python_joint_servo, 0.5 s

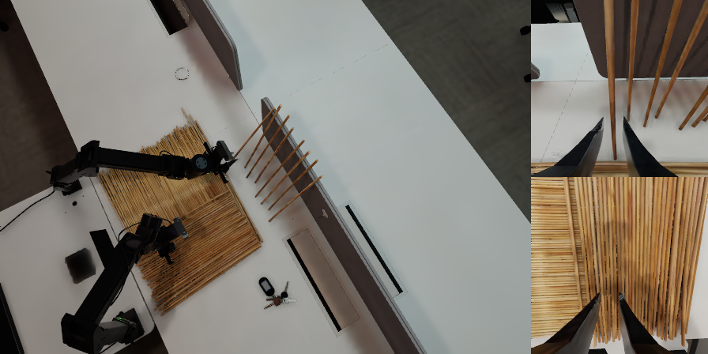R joints 42 95 70 -53 11 40, 269 -101 88, 22 -2 -97, 2 -100 2, 25. L joints -28 137 109 -3 -25 -12, 605 60 103, 86 1 -51, -1 -100 -2, 26. Camera 542 -332 1303, 11 22 -97, 87 -49 -1
right.servo_j([0.727, 1.662, 1.219, -0.931, 0.188, 0.697])
right.gripper.move(0.025)
left.servo_j([-0.494, 2.384, 1.910, -0.058, -0.441, -0.207])
left.gripper.move(0.026)

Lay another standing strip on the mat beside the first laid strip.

right.gripper.move(0.026)
left.servo_j([-0.493, 2.395, 1.926, -0.061, -0.439, -0.206])
left.gripper.move(0.000)
